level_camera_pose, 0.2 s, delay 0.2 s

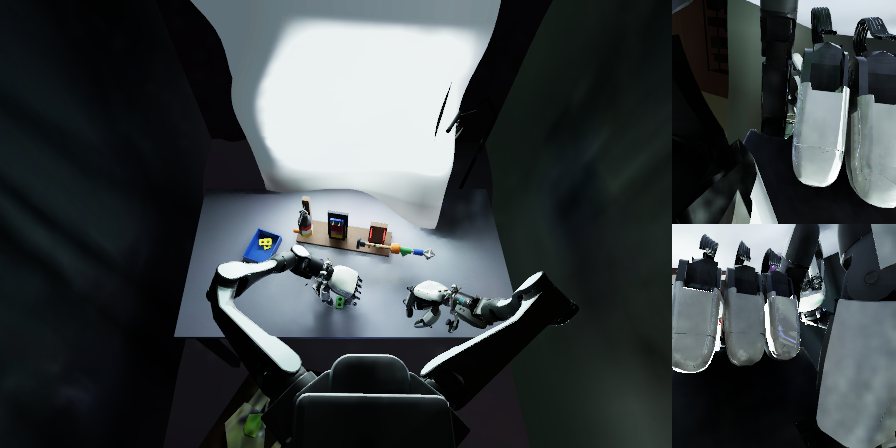R 247 1174 348, -76 40 -52, 48 -20 -86, 20, tips 43 100 72, 45 53 77, 22 79 11, 36 77 -2, 48 76 -19. L 12 1236 425, -6 86 -51, 99 -1 -12, 32, tips 16 -103 82, 20 -44 82, 16 -73 18, 32 -72 8, 49 -71 -4. Camera 1248, 0 86 51, 100 0 0
R562793337424540448548480414020t500500500i500500500m500500500r500500500l500500500 L503809356494586449599499488032t500500500i500500500m500500500r500500500l500500500

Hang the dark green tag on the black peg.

R562793337425540448548479414027t500499500i500501500 L504810357494586450599499488017t501505499i500496499
